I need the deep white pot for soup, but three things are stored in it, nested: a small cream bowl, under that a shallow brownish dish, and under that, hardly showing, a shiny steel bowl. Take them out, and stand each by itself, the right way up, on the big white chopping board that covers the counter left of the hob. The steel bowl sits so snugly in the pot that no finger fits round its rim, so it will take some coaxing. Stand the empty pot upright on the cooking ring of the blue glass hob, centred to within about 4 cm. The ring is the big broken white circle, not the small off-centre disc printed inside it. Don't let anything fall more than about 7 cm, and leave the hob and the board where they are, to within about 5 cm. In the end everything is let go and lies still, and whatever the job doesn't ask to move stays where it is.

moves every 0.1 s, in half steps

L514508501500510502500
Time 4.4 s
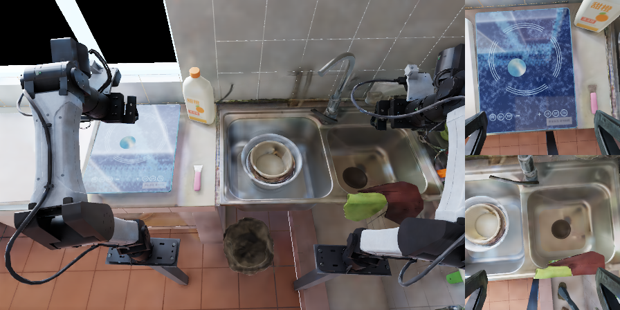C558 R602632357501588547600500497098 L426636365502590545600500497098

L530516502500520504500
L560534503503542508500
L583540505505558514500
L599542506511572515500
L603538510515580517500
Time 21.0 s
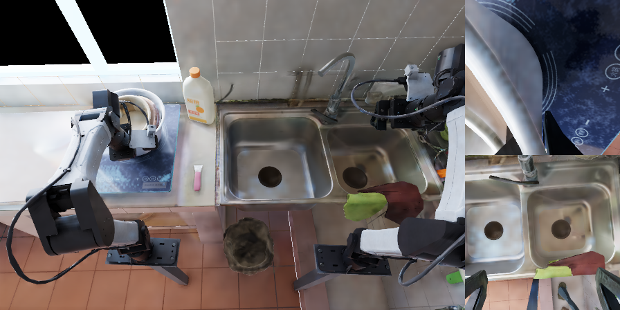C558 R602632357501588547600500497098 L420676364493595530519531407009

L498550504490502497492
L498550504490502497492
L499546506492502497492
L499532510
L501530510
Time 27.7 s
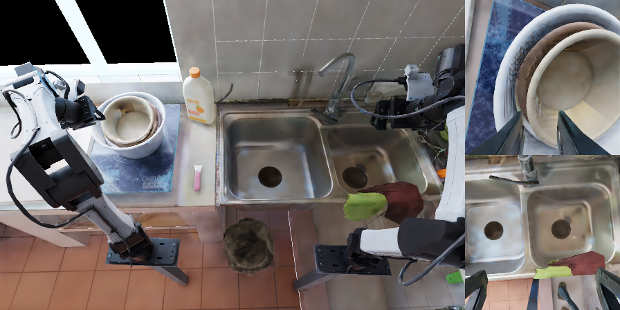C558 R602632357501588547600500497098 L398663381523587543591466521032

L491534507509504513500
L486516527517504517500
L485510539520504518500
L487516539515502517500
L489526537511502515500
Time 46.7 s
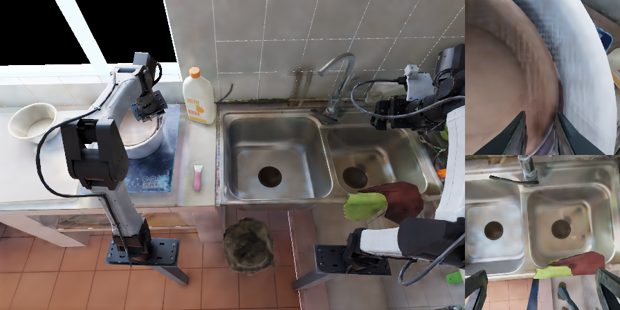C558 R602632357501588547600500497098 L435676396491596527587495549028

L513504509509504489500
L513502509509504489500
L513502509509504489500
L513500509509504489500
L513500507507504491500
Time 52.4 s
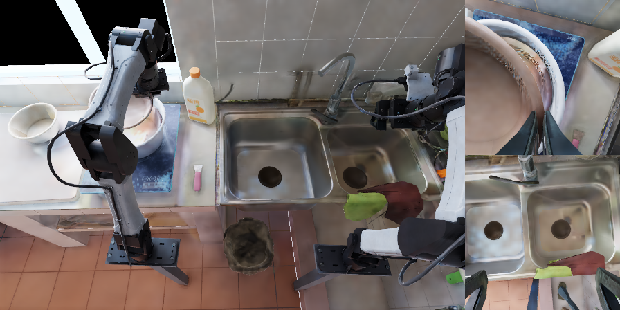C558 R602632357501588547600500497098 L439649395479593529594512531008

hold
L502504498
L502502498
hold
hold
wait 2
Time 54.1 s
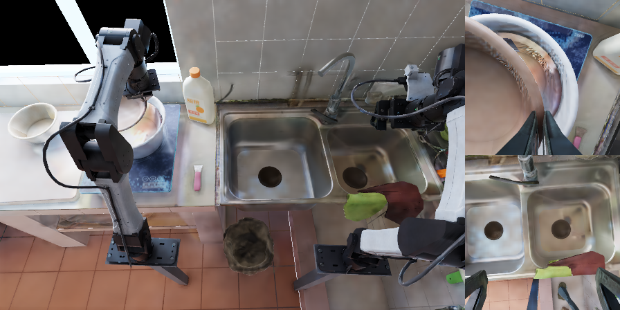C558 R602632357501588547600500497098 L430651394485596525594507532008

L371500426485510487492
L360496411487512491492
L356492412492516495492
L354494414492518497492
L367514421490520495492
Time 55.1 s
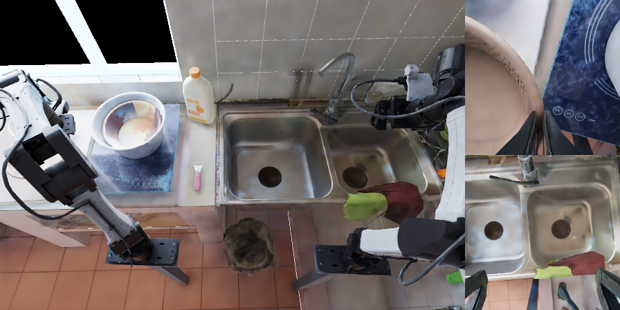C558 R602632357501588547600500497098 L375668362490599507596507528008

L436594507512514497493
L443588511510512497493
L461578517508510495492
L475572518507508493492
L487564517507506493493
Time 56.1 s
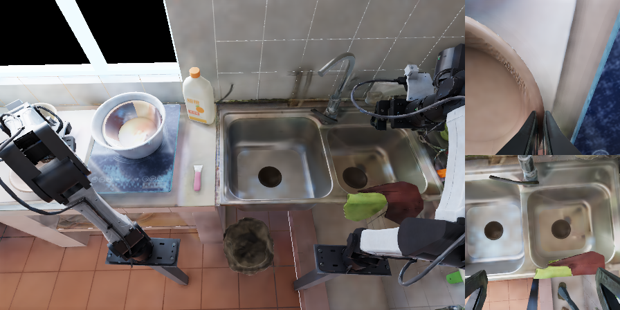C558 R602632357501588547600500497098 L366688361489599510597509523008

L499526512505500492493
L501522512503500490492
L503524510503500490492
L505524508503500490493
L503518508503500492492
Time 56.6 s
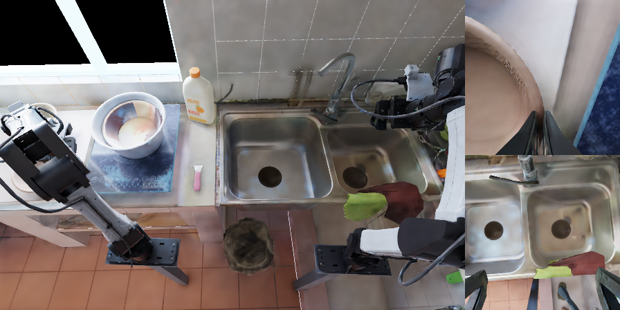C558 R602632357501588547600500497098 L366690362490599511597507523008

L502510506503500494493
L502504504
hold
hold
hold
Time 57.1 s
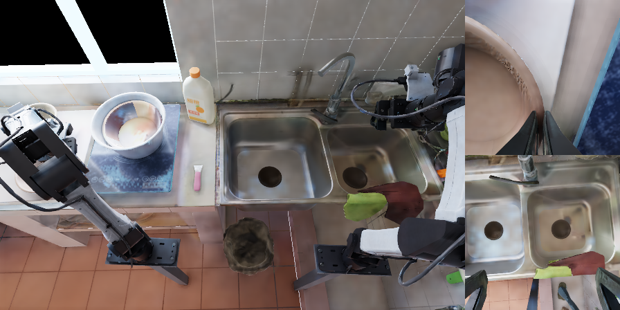C558 R602632357501588547600500497098 L367691362493599513597504523008

hold
L498498500498500500532
L498498500498500500532
L500500498498500500523
L500500498
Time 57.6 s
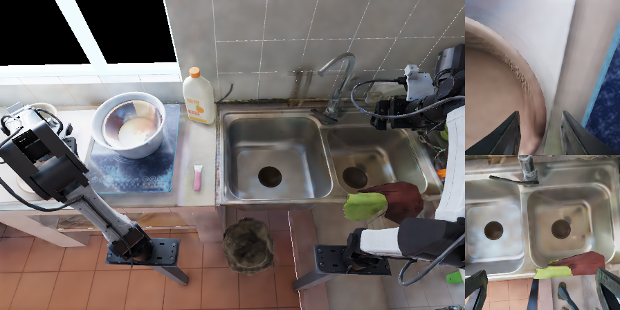C558 R602632357501588547600500497098 L366691362493599513597504523039

hold
hold
L503478494
L505456490
L511426489
L521406482498500496500
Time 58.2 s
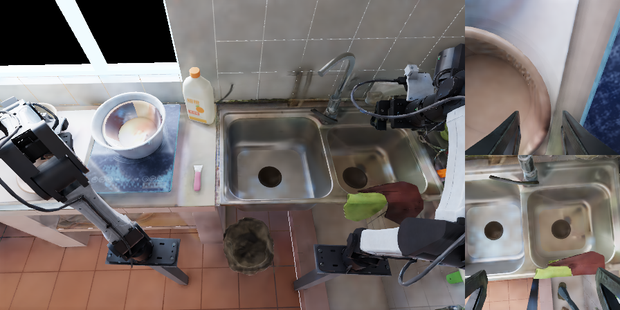C558 R602632357501588547600500497098 L365685364491599515597506523039

L539376487503500494476
L555350491507502489476
L587346503511502487472
L618356514515502485484
L661400527514502479500
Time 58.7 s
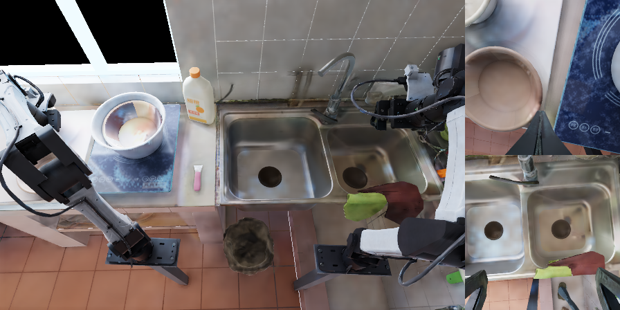C558 R602632357501588547600500497098 L371661368491597521598505521000

L684434537514502477500
L690460544514500477500
L688474545516496477500
L676484544514492479500
L662482545516490481500
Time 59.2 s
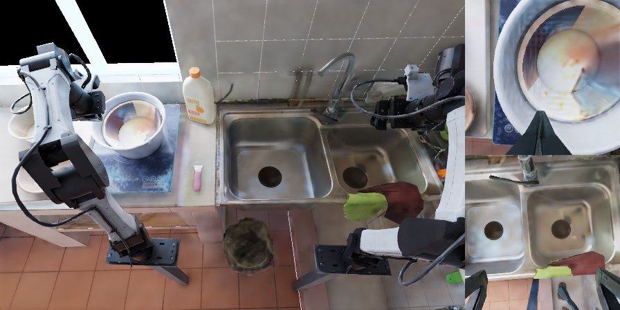C558 R602632357501588547600500497098 L405655379501596528599495514000

L634480545519488484500
L614480541519488486500
L583480529517488489500
L562480521515490493500
L537482509512490495500
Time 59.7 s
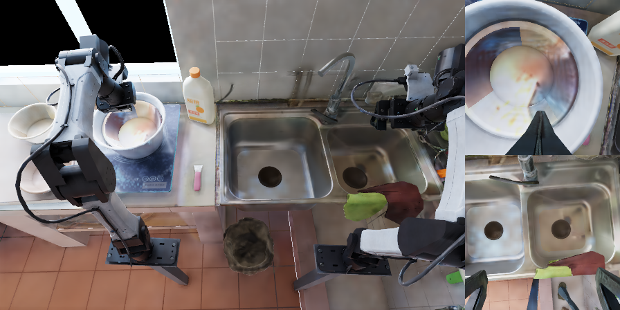C558 R602632357501588547600500497098 L424654387506594534598488516000

L522484502510492497500
L512486497508494497500
L512486495508496497500
L512486495508498497500
L512486495508498499500
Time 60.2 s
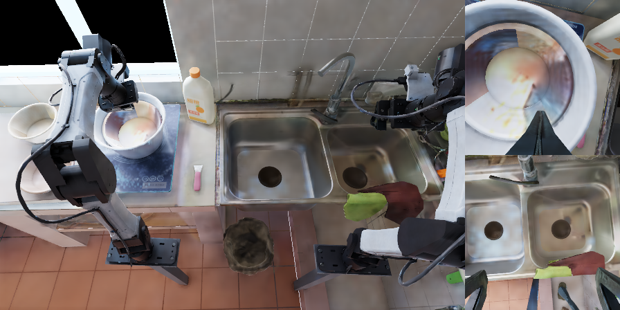C558 R602632357501588547600500497098 L425654388506594535597487518000

L510488495506498500500
L508490497
L502496500
hold
L500504498
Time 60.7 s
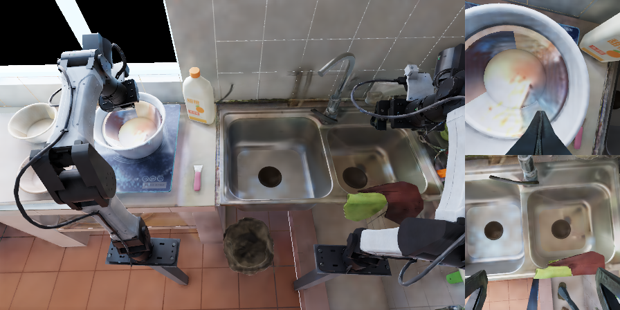C558 R602632357501588547600500497098 L426652387506592538597486518000

hold
hold
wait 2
L514508503499502492500
L529516506497504482500
L551530510493506468500
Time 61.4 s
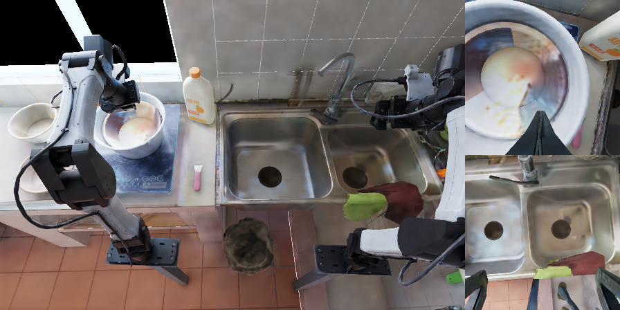C558 R602632357501588547600500497098 L427653387509592537597483518000

L572540516490506455500
L580550517488508451500
L580556519486508449500
L564560519486506457500
L549558516489506465500
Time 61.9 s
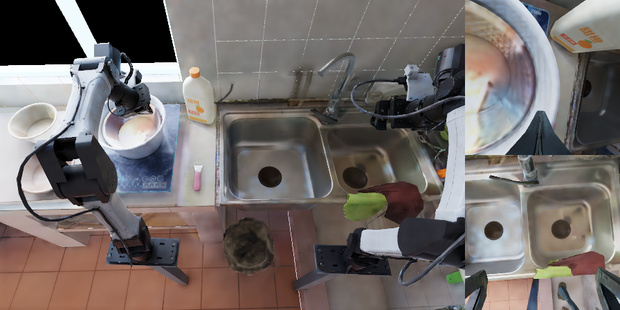C558 R602632357501588547600500497098 L438659388530590533592464517000

L537558513492504473500
L531558511492504479500
L523556512492504481500
L519556512493506483500
L515556511493506483500
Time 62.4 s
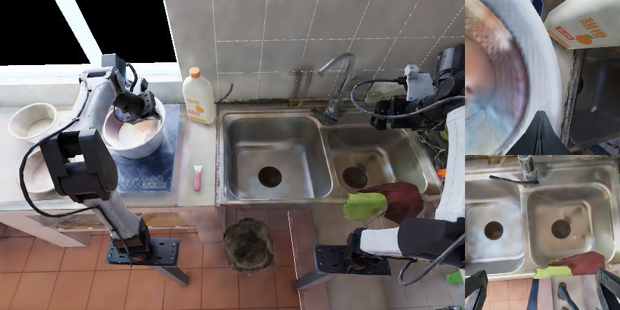C558 R602632357501588547600500497098 L442667389539587530588455517000

L509558507493506483500
L500556504495504482500
L496556502497504484500
L496556500497506484500
L494556500497506484500
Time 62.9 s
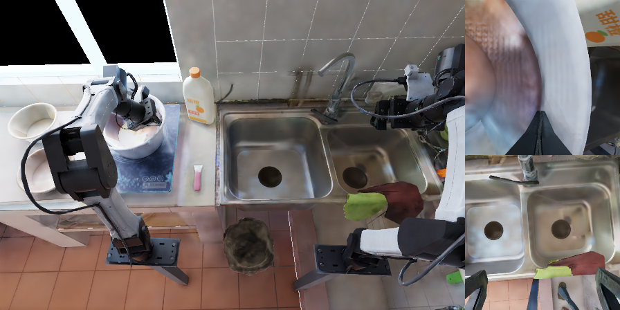C558 R602632357501588547600500497098 L441675389544585529585451517000

L496556502497506484500
L496556500497506484500
L498558500495506486500
L502556500495506488500
L504562496493504491500
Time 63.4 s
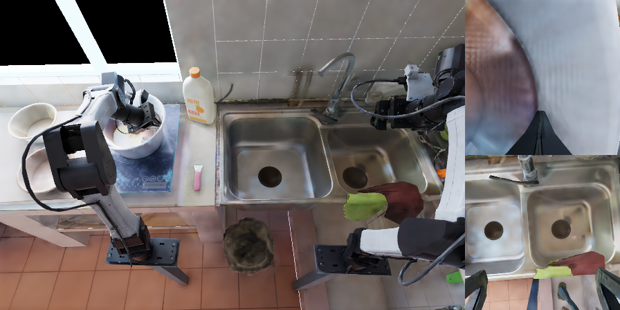C558 R602632357501588547600500497098 L440679391548582532583446514000

L505572490489504491500
L505568486485504493500
L502570482483504493500
L502566480481504494500
L502568478481504494500
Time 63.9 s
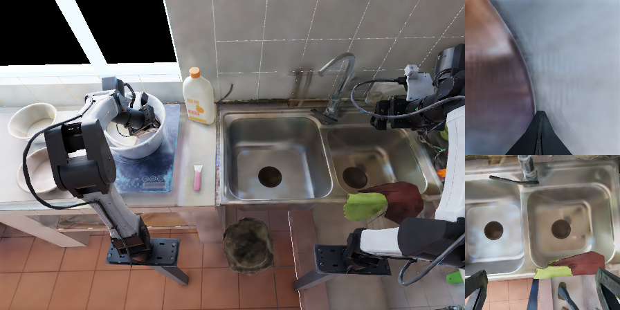C558 R602632357501588547600500497098 L439683392548581535583445513000

L504562476481504494500
L504562476481504494500
L504560476483504493500
L504562476483504493500
L504556474483506493500
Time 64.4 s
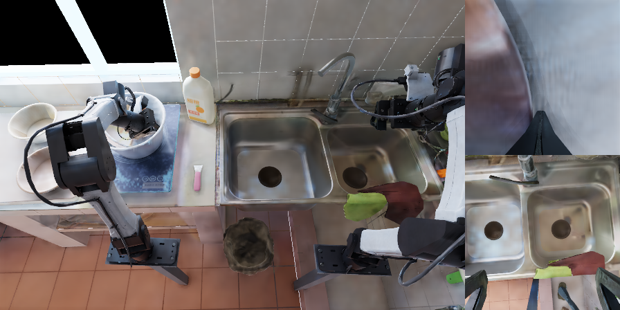C558 R602632357501588547600500497098 L438687392547581535583446514000

L506550475483506491500
L508544477483506491500
L508542477483504491500
L510540475483504491500
L510540477483504491500
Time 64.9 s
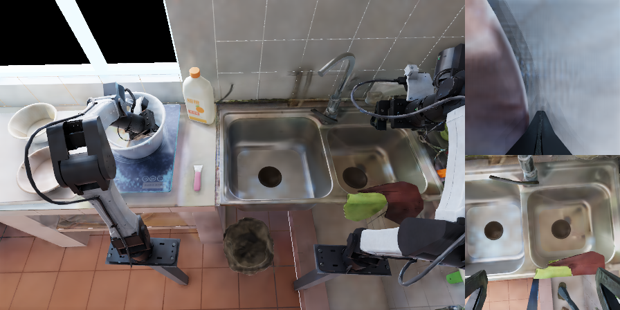C558 R602632357501588547600500497098 L437690392547581533583446514000

L510534477483504493500
L512524479487504493500
L514510481491504493500
L517506483491504493500
L517504483491504493500
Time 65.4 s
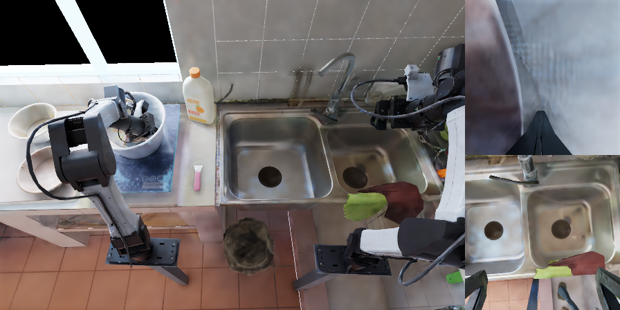C558 R602632357501588547600500497098 L437693391548582531583446515000

L517504483491502493500
L504496482490502505500
L492490479487502515500
L478488478486502527500
L466484481489500539500
L453482486494498547500
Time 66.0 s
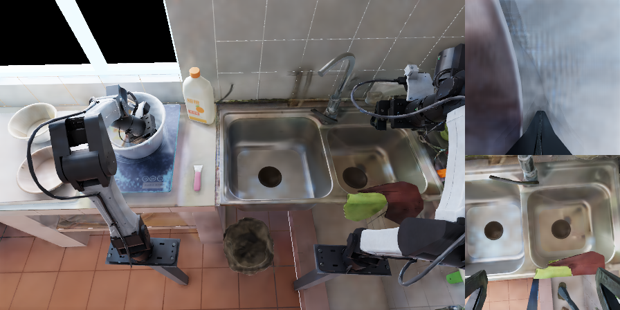C558 R602632357501588547600500497098 L436693389543586526587452515000

L439480487496496552500
L429478488497494556500
L421476491497494558500
L427476496500492548500
L434476499501492540500
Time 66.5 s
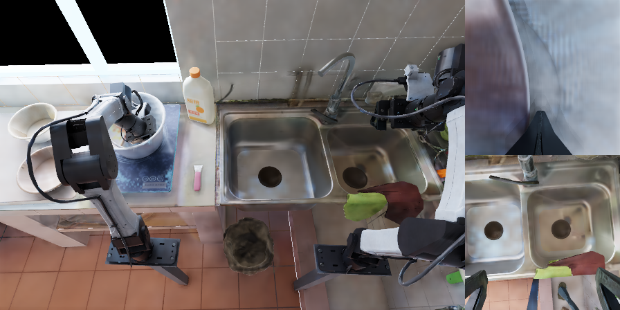C558 R602632357501588547600500497098 L433693386529593522593468515000

L442476503503492532500
L448476504504492530500
L465464509504492530500
L479454512504492530500
L485432513505492532500
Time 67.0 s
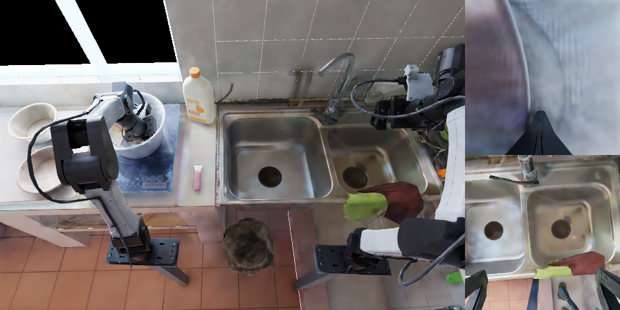C558 R602632357501588547600500497098 L432693386522595520596474515000

L491412517507490532500
L493376517511490535500
L493348515513492541500
L474324504520492552514
L450310500528492566509
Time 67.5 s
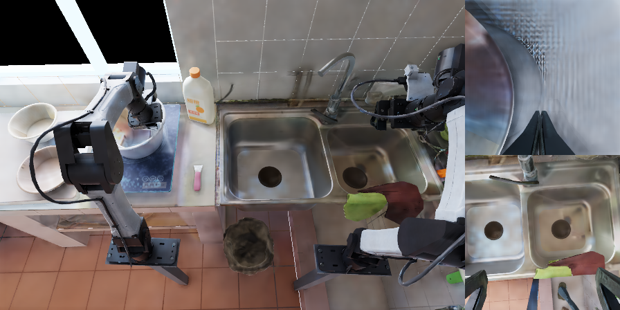C558 R602632357501588547600500497098 L436680388509598519599488512003

L419310491533490578515
L403310488535490587507
L382340480531492586517
L365364473529494584512
L359394470524494574515
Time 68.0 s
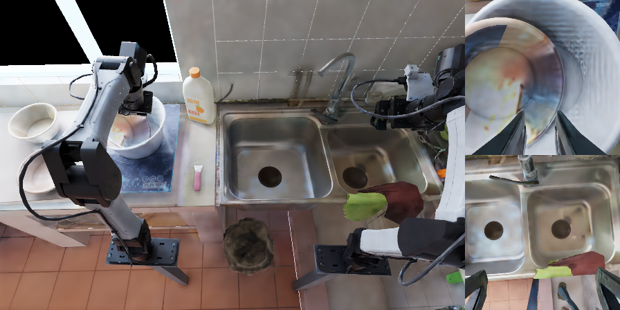C558 R602632357501588547600500497098 L424657384470591530595529508031

L359418468520494569509
L376430482523492556509
L397432496526494548505
L427426510529494536500
L445422515531492530500
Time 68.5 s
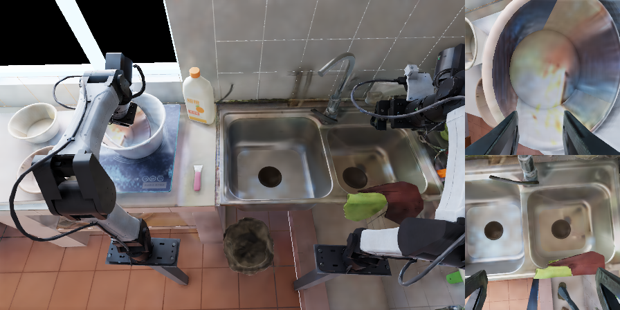C558 R602632357501588547600500497098 L410657378453584528588548502042

L455422516532490523500
L461424513532488521500
L463426511530488520500
L463428509530488518500
L466436507527488516500
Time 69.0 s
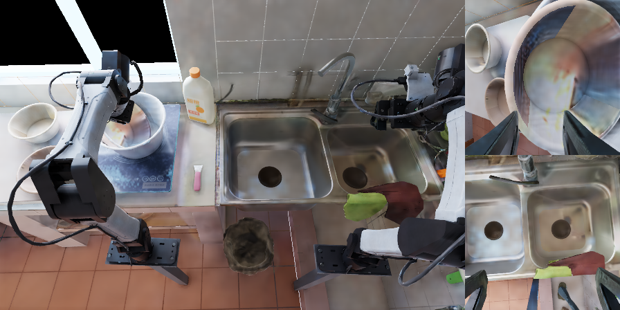C558 R602632357501588547600500497098 L408654379450580532586551505042

L472450506519490512500
L483470507511494509500
L491486509506496505500
L497492506
L498496504
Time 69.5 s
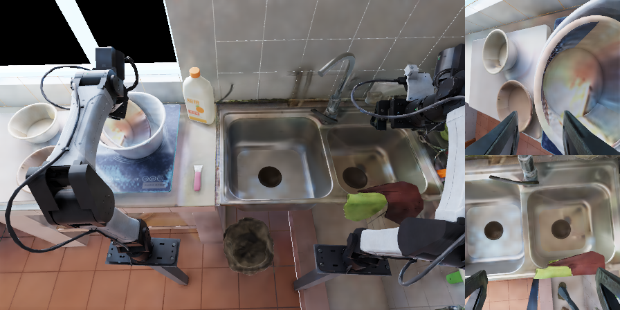C558 R602632357501588547600500497098 L404647380443574537582556513042

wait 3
L502504502
L502504502
L502504500
L502504500
L502504500
L502504500
L502504500
L502504500
L502504500
L502504500
L489514509499508492500
L475526516499518486500
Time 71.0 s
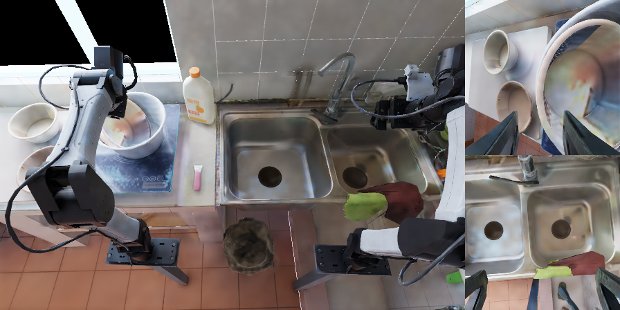C558 R602632357501588547600500497098 L403647381444574538583555515042

L470536523499522484500
L476546528499524484500
L491552531497524488500
L495556535497520492500
L497558532496516496500
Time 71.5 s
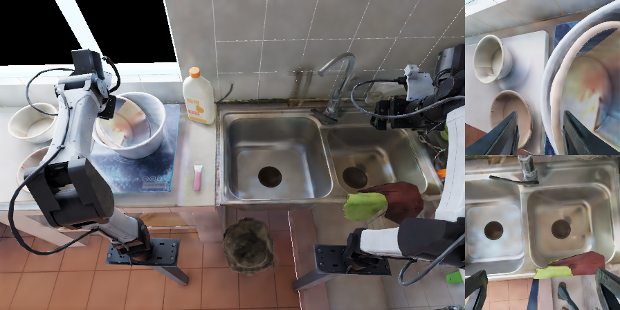C558 R602632357501588547600500497098 L396651383451577542586549511042

L495558531496512496500
L498542522496510496460
L499530514498508498460
L503522508498508498481
L499516506498504502490
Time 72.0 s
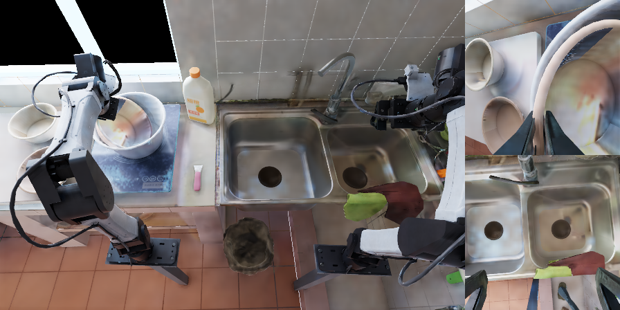C558 R602632357501588547600500497098 L396657386455579542588547507010

L496512504500504502490
L496512504500504502491
L494508504500502494491
L494504502501500484491
L494496502501500468491
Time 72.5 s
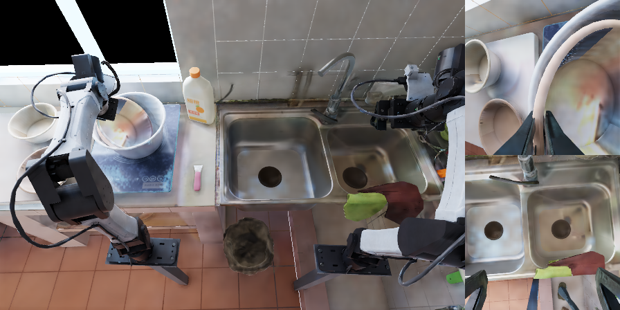C558 R602632357501588547600500497098 L396658387459580543590543505010

L498488502502500456491
L500478502504500448491
L508474501507500443491
L516470503507500441491
L522472500507502437491
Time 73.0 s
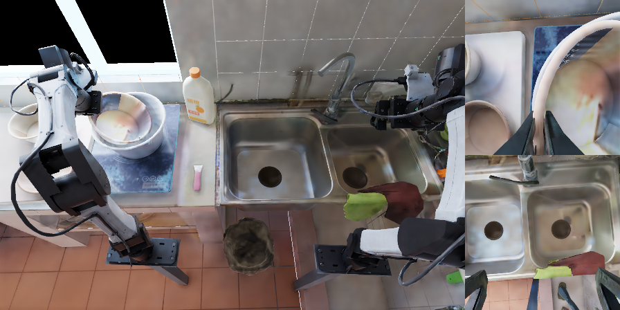C558 R602632357501588547600500497098 L392655387481588544598517509010

L528474498505504435491
L534476497504506431491
L542478495503506436491
L548480494503508438491
L551482492502508446491
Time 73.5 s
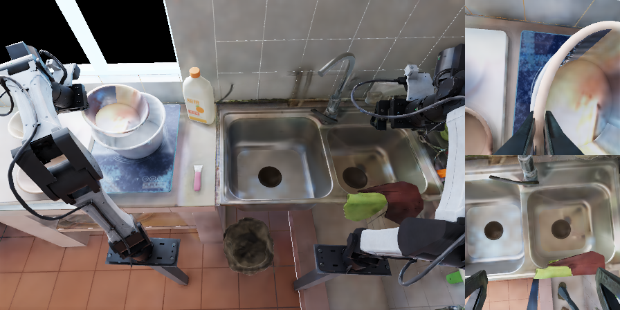C558 R602632357501588547600500497098 L390652388505588547599489510010

L551482492502508452491
L548484492501508462491
L546484492502506470491
L542486495500506476491
L538486495500506480491
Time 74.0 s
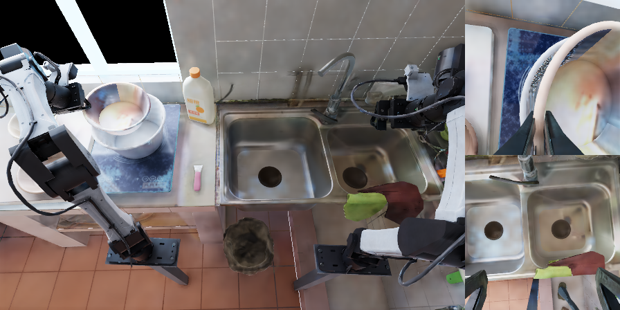C558 R602632357501588547600500497098 L391652388515587547597478509010

L536486495500506480491
L536486495501506482491
L532488495501504484491
L526494496501504486491
L518496499501502490491
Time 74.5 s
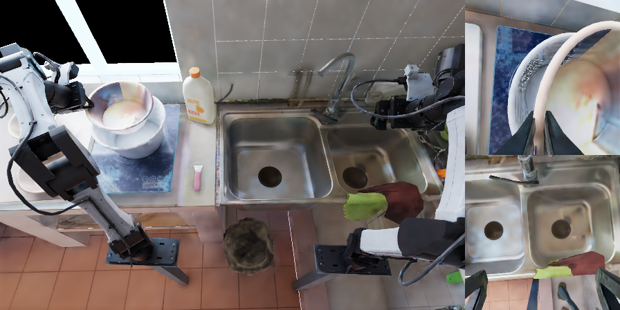C558 R602632357501588547600500497098 L395650387522586547596472507010

L510496499
L504498500
hold
hold
hold
L481496490497492490491
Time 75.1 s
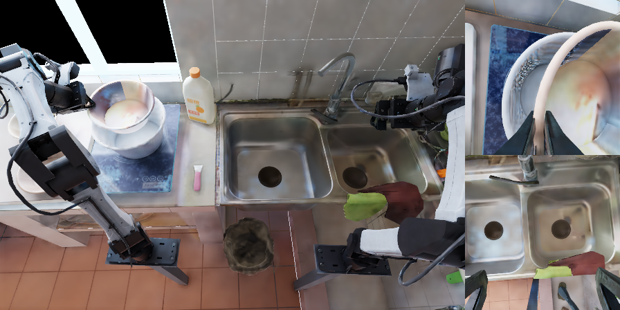C558 R602632357501588547600500497098 L396650387524585547595469507010

L464494481492484479491
L418494461494472480491
L387502441495464486491
L361508423497458492491
L349506420500456496491
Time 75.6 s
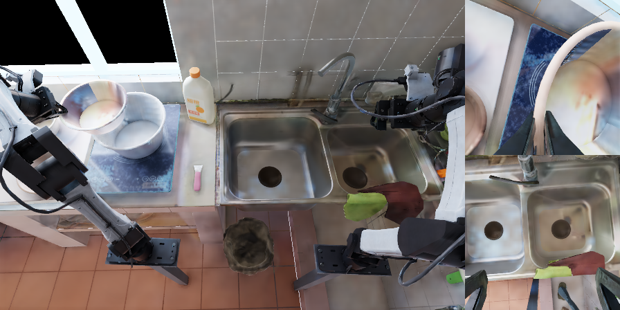C558 R602632357501588547600500497098 L378648380520584551589463526010

L343506425502456500491
L341508427502456500491
L346520429502454498491
L348528428502450498491
L356552430502444496491
